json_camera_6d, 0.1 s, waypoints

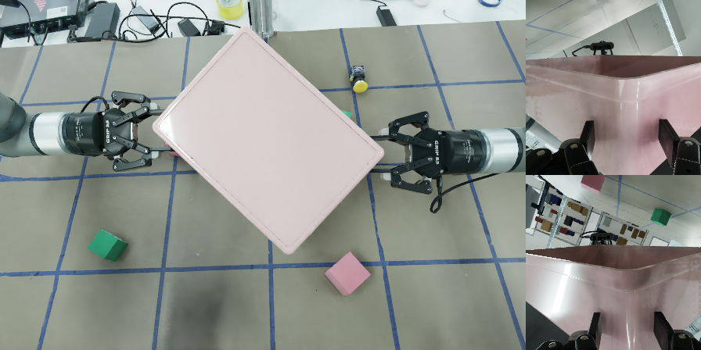R 184 -34 516, -100 3 4, 3 100 -2, 52. L -163 -77 530, 100 -3 -3, -3 -100 1, 60. Camera 692, -5 -41 -91
{"right": {"position": [0.184, -0.034, 0.516], "rotation": [0.039, 0.019, 0.999, 0.030, 0.999, -0.020], "gripper": 0.052}, "left": {"position": [-0.163, -0.077, 0.530], "rotation": [0.030, 0.010, 0.999, -0.026, -1.000, 0.011], "gripper": 0.060}}

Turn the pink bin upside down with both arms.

{"right": {"position": [0.184, -0.027, 0.522], "rotation": [0.141, 0.386, 0.912, 0.015, 0.920, -0.392], "gripper": 0.021}, "left": {"position": [-0.161, -0.068, 0.557], "rotation": [-0.052, 0.386, 0.921, -0.012, -0.922, 0.386], "gripper": 0.027}}
